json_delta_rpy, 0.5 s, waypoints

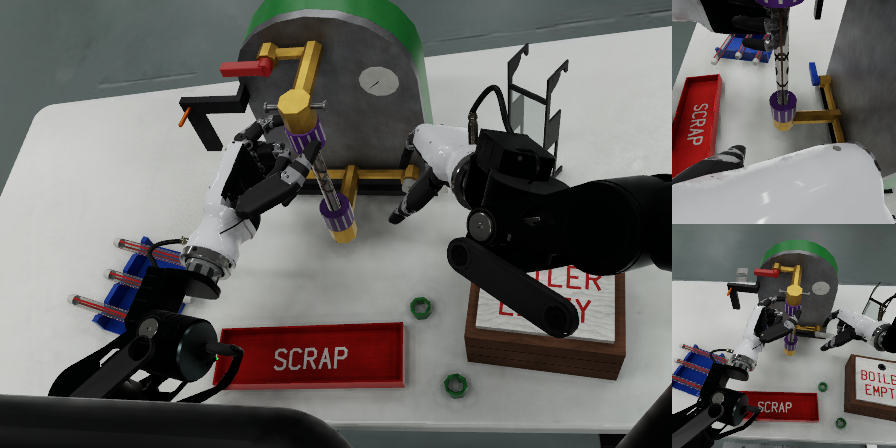R 436 -96 126, 5 79 -61, 100 -8 -1, 62, tips -43 111 191, -41 188 203, -49 122 151, -69 128 142, -89 134 133. L 440 -10 224, 51 -76 41, 85 53 -7, 36, tips 37 93 198, 40 163 210, 44 111 154, 66 116 149, 87 119 142. Camera 6 -209 714, 53 25 -81, 13 -97 -22

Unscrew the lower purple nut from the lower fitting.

{"right": {"position": {"x": -4.3, "y": 24.6, "z": -15.9}, "rotation": {"roll": 5.2, "pitch": 3.1, "yaw": -5.3}, "grip": 0.62}, "left": {"position": {"x": 0.0, "y": 0.1, "z": 0.0}, "rotation": {"roll": 0.0, "pitch": 0.1, "yaw": 0.0}, "grip": 0.22, "thumb": {"thumb_x": 0.0, "thumb_y": -0.4, "thumb_z": 0.0}}}
